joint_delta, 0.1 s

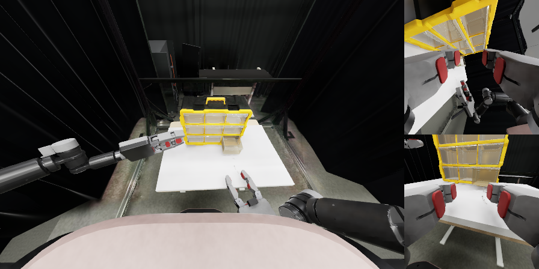R joints -71 101 68 74 11 -137 5, 326 -190 49, 95 29 -9, 29 -96 0, 80. L joints -106 -36 140 -106 -159 23 41, 459 99 227, 44 -90 -9, -24 -21 95, 61. Torso joints 26. Base. Camera 78 -1 681, 66 -1 -75, -1 -100 0

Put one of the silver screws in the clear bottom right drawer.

R500500500500500500500501 L500500500500500500500499 B506493500
